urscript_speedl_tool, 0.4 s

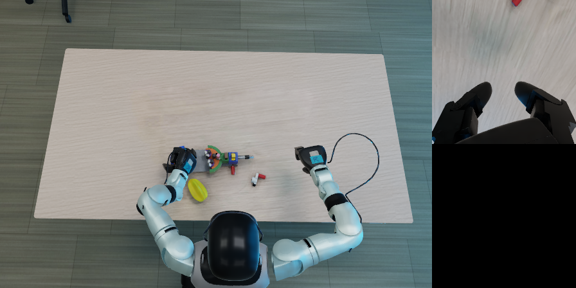R 328 1051 254, -1 100 1, -42 -2 91, 30, tips -11 63 126, -11 100 124, -47 42 56. L -146 1148 297, -58 71 41, 72 21 66, 89, tips 18 26 125, 20 132 131, 46 40 54. Camera 1200, 1 95 30, 100 -1 0

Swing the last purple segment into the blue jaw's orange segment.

speedl(in_tool([0.000, 0.000, 0.000, 0.00, 0.00, 0.00]), a=5) # right
rq_move(160) # right
set_thumb([0.000, 0.000, 0.000]) # right
set_index([0.000, 0.000, 0.000]) # right
set_middle([0.000, 0.000, 0.000]) # right
speedl(in_tool([0.056, -0.014, -0.058, 0.00, 0.01, -0.01]), a=5) # left
rq_move(0) # left
set_thumb([0.000, 0.000, 0.000]) # left
set_index([0.000, 0.000, 0.000]) # left
set_middle([0.000, 0.000, 0.000]) # left
